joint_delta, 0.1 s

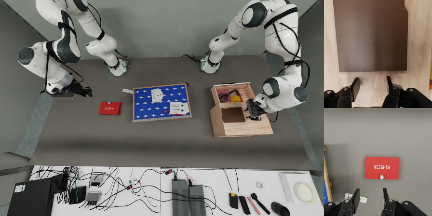R joints 19 -11 -16 -114 -3 103 5, 500 -508 395, 0 0 -100, 0 -100 0, 43. L joints 25 15 -13 -109 3 122 99, 595 654 225, -2 -2 -100, -100 -4 2, 51. Camera 833 38 1054, -33 -4 -94, 0 100 -4

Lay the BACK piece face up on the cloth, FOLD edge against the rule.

R500500500500500500500501 L498498502482507527493499
